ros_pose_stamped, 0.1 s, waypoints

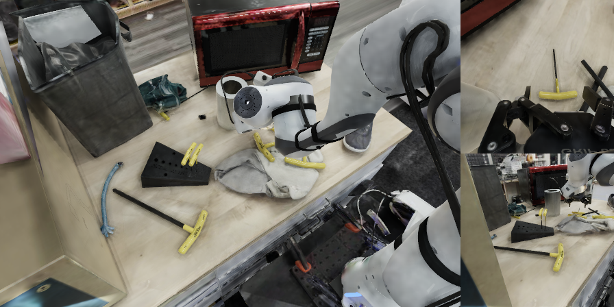R 521 -86 51, 24 -58 -78, -93 -37 -1, 88. Camera 110 383 760, 46 -31 -83, -57 -82 0
pose: {position: {x: 0.5212, y: -0.0857, z: 0.0507}, orientation: {x: 0.779, y: -0.533, z: 0.277, w: 0.180}}
gripper: {position: 0.0878}

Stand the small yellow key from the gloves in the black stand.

pose: {position: {x: 0.5285, y: -0.0869, z: 0.0394}, orientation: {x: 0.783, y: -0.523, z: 0.279, w: 0.187}}
